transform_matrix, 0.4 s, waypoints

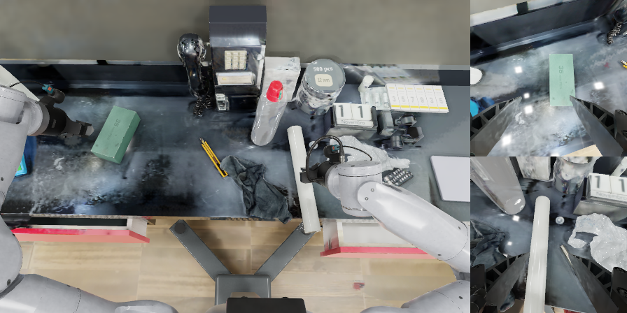R 384 -177 92, 44 6 -90, 13 -99 0, 65. L 475 466 145, 33 -9 -94, -29 -96 -1, 82. Camera 114 43 899, 35 0 -94, 1 -100 0
right matrix: 0.888 0.133 0.440 0.384 0.119 -0.991 0.058 -0.177 0.444 0.001 -0.896 0.092; gripper: 0.065
left matrix: 0.897 -0.288 0.334 0.475 -0.274 -0.957 -0.090 0.466 0.345 -0.011 -0.938 0.145; gripper: 0.082

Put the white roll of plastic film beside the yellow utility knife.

right matrix: 0.906 0.111 0.409 0.388 0.101 -0.994 0.045 -0.155 0.412 0.000 -0.911 0.075
left matrix: 0.897 -0.289 0.333 0.475 -0.275 -0.957 -0.090 0.466 0.345 -0.011 -0.938 0.145; gripper: 0.083
